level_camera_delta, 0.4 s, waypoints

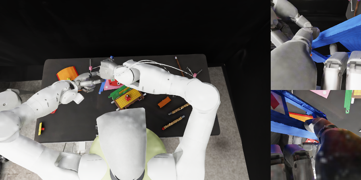R -139 895 416, -14 86 50, 94 28 -21, 16, tips -39 -81 196, -36 -103 196, -20 -74 103, 1 -77 96, 20 -84 87. L -162 923 386, 99 13 -1, -9 72 69, 33, tips -46 72 200, -44 113 200, -20 74 102, 0 76 96, 18 82 86. Camera 1217, 1 94 33, 100 -1 0

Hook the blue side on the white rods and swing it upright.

R500500500500500500484t500500500i500500500m500500500 L474496501500500500503t500501500i500499500
